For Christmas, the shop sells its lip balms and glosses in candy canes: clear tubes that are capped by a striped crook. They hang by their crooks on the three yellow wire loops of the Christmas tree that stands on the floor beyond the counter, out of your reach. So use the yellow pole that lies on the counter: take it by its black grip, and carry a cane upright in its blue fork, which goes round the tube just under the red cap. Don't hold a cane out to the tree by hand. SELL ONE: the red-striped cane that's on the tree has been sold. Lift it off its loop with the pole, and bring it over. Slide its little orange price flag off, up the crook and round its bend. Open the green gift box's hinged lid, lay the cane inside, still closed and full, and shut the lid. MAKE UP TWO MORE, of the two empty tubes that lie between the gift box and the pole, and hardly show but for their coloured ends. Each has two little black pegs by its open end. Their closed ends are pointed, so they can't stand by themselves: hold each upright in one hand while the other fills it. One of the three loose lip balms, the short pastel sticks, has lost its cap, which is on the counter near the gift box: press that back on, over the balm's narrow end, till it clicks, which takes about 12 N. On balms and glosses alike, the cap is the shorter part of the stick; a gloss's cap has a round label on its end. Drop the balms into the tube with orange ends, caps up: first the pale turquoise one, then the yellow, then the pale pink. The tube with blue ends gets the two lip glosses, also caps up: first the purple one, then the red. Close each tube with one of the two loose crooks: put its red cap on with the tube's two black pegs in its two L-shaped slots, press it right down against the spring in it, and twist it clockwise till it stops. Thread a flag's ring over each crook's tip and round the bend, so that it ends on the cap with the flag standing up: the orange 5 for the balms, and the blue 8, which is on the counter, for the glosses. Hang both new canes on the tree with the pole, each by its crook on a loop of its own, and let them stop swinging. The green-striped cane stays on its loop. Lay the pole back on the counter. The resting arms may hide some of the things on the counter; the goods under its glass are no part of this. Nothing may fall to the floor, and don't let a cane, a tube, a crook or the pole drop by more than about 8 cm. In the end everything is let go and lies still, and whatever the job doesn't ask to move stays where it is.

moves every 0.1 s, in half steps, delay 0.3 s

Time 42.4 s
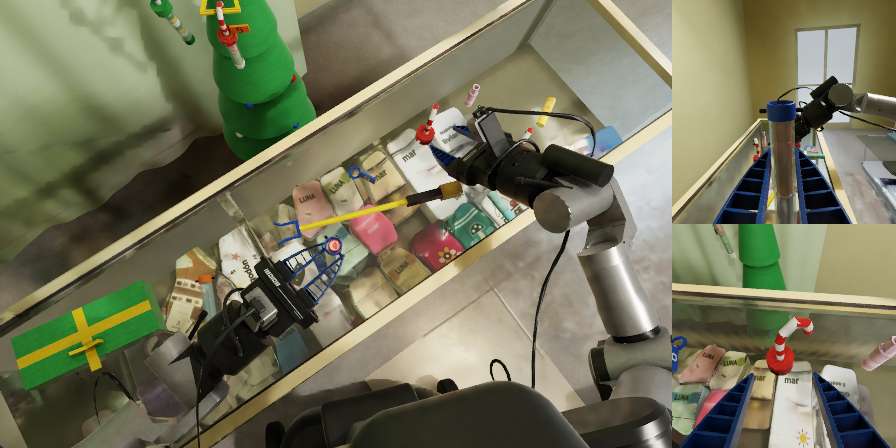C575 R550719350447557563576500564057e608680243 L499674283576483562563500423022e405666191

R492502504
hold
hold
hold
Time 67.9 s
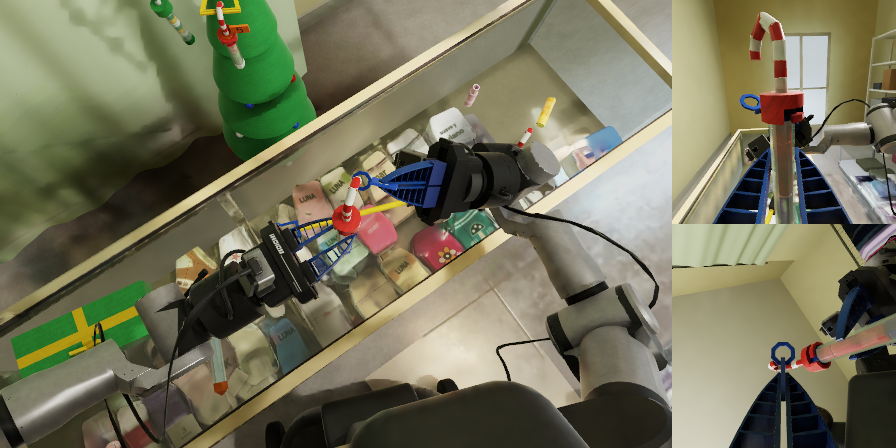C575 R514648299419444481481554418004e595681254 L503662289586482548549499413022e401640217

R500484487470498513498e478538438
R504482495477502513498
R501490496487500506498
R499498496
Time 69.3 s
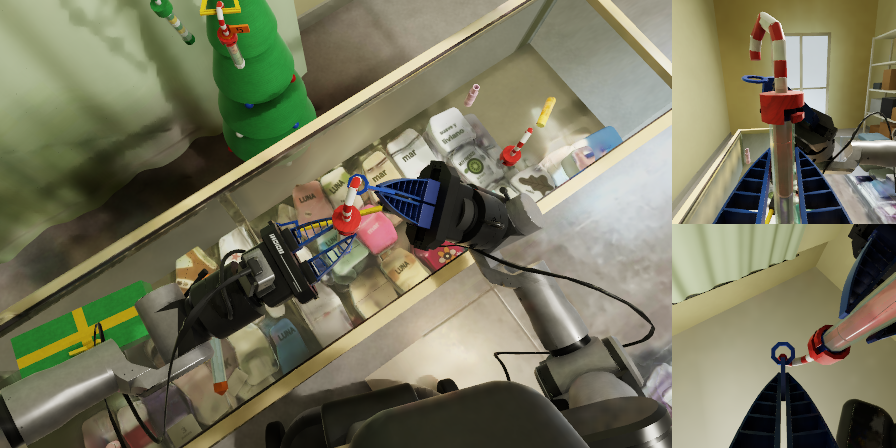C575 R513643296425433500477525406004e593690237 L503662289586482548549499413022e401640217

R496498494
R497498495501500496498
R499496497
R499494497500502500498
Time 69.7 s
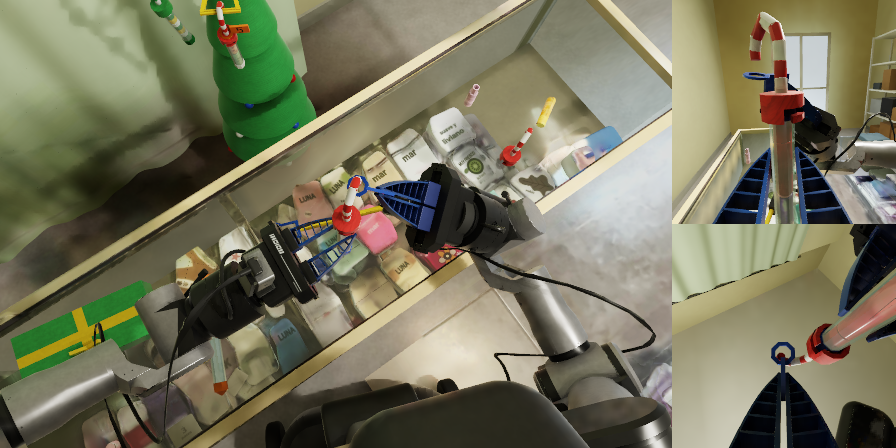C575 R512642295425434501476526406004e593691236 L503662289586482548549499413022e401640217

R499494497e495504490
R499494497500504500498
R502492501
R501494498
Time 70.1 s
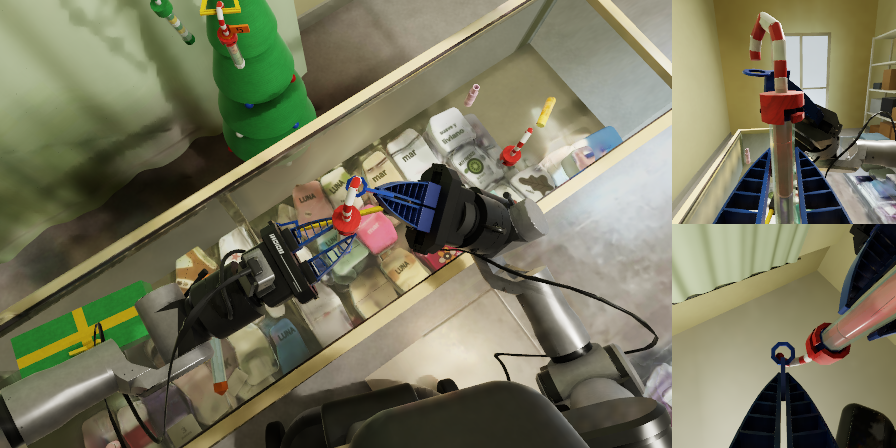C575 R512642294424435502475526407004e594691235 L503662289586482548549499413022e401640217

R501494498502502501498
R501492498
R500492500500504500498
R500494500
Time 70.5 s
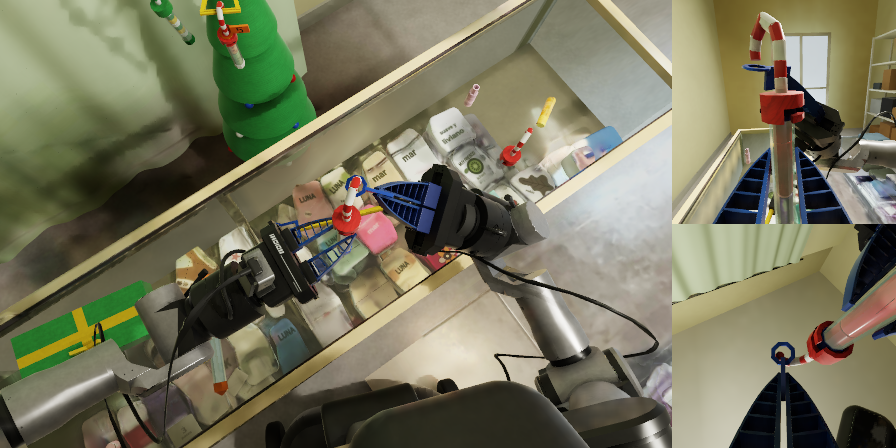C575 R512640294424435503474526407004e594691234 L503662289586482548549499413022e401640217

R501494498502502501498
R500492500504502501498
R500492500504502499498
R500492500504502499498
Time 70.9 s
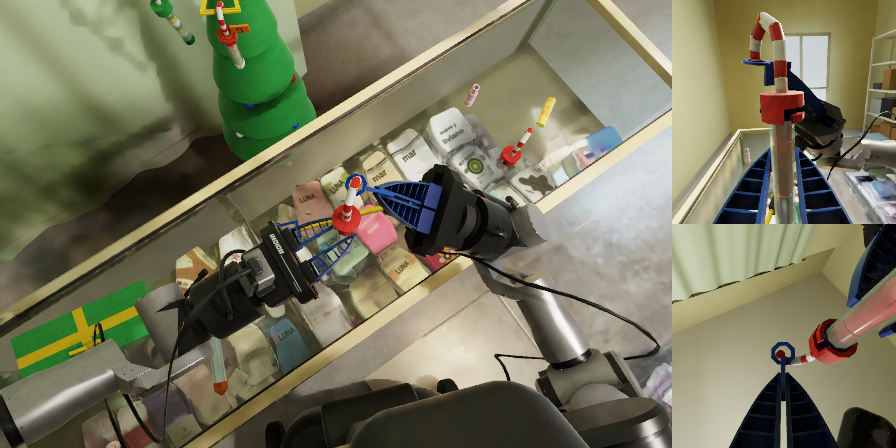C575 R512639294424435504472526408004e594691233 L503662289586482548549499413022e401640217

R502492501504502499498
R500492500509502497498
R500492500514502496498
R500492500514500496498
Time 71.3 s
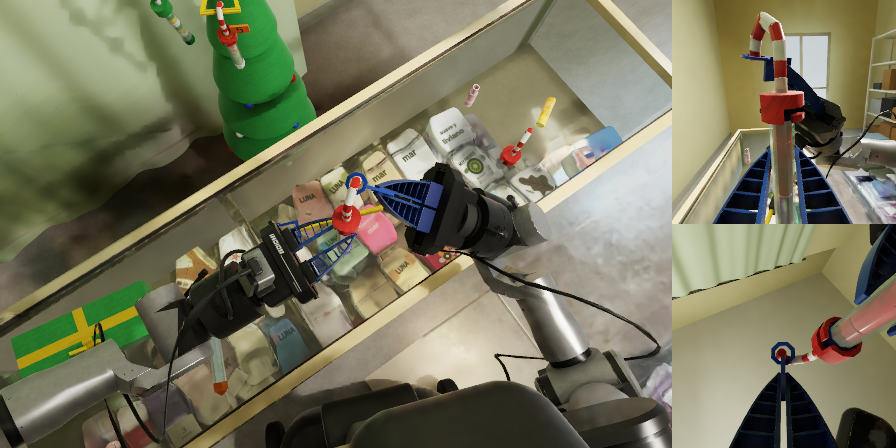C575 R512638294425434504471528409004e594691234 L503662289586482548549499413022e401640217

R500492500512500496498
R501492498517500493498
R501492498521500492498
R500492500521500492498
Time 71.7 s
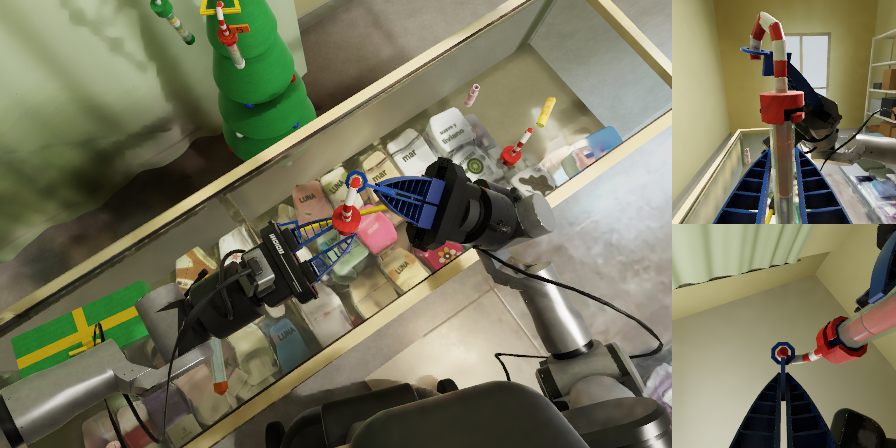C575 R512636294423437499472537411004e594690238 L503662289586482548549499413022e401640217

R500494500514500496498
R500494500514500496498
R501494498519500494498
R500492500521500492498
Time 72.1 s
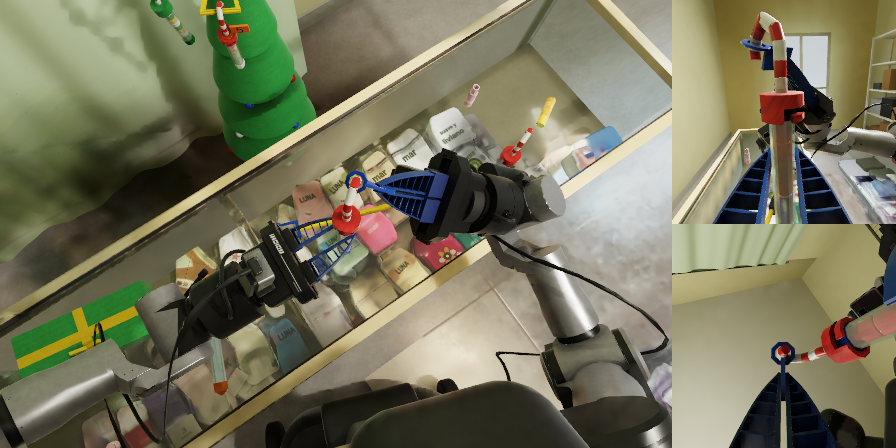C575 R512635294420441491474549417004e595687243 L503662289586482548549499413022e401640217

R500494500515500494498
R500494500517500493498
R499494497524500491498
R501492498521500492498
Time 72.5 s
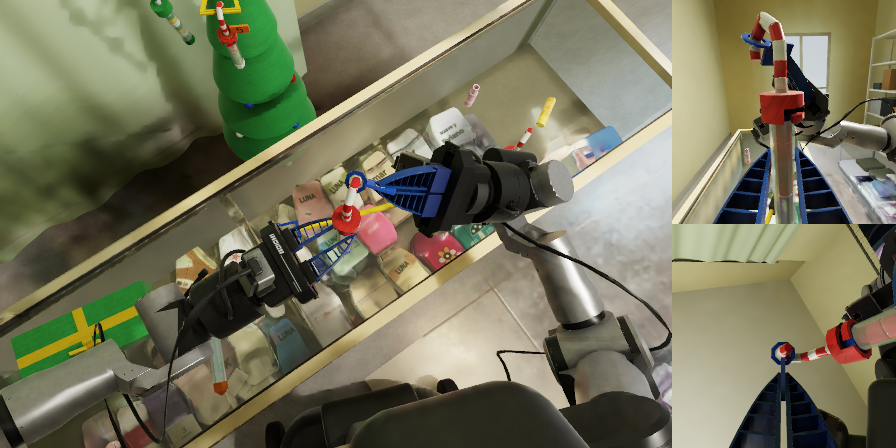C575 R512634293418446484476560423004e596684248 L503662289586482548549499413022e401640217

R499494497523500493498
R499496496528500492498
R501494498521500494498
R499494497520500492498
